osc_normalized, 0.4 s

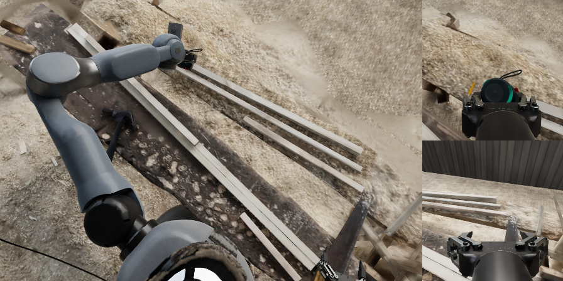R 311 -328 185, 80 23 -55, 29 -96 2, 103. L 539 526 96, 36 20 -91, 49 -87 0, 70. Camera 123 46 1211, 20 16 -97, 63 -77 0

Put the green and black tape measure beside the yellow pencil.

[0.000, 0.000, 0.000, 0.000, 0.000, 0.000, -1.00, 0.122, 0.349, 0.002, -0.001, 0.011, 0.051, 0.44]
